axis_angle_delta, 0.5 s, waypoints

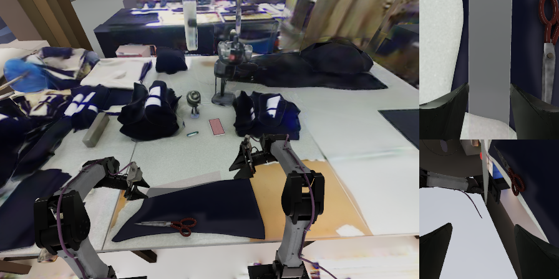R 347 -171 212, 1 94 -35, 2 -35 -94, 75. L 340 220 114, 0 -87 -49, -100 -2 4, 49. Camera -48 -41 853, 68 -5 -73, -8 -100 -1

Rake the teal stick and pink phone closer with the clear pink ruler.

right position: 0.0 0.7 0.9; rotation: 0.98 0.19 0.04 3.8; gripper: 7.5
left position: 0.9 -0.8 1.7; rotation: -0.50 -0.83 -0.24 3.9; gripper: 0.7
